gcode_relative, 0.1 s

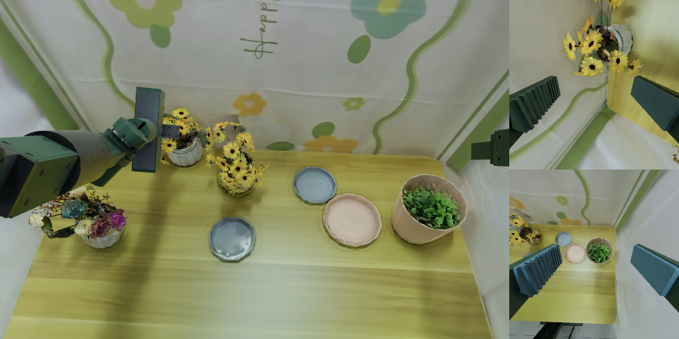R 386 -363 403, 56 2 -83, 4 -100 0, 86. L 567 230 193, 64 16 -75, -77 5 -64, 86. Camera 64 -17 818, 55 3 -84, 6 -100 0

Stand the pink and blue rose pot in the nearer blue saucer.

T2 G91 G1 X-10.6 Y-2.1 Z-10.8 A3.8 B0.2 C-1.7 S85.1
